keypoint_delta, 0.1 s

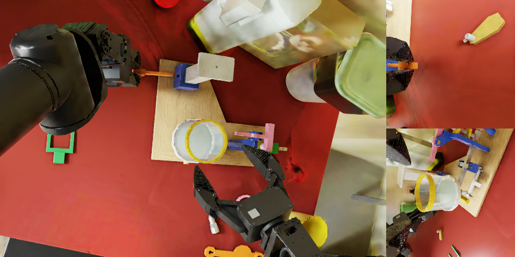R 311 674 -34, -24 70 67, -94 1 -34, 92. L 207 837 126, 54 84 -1, 2 0 100, 11. Camera 868, 37 93 1, 93 -37 0

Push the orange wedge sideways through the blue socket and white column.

R500500500504500502496500498 L510493508490506482488506505
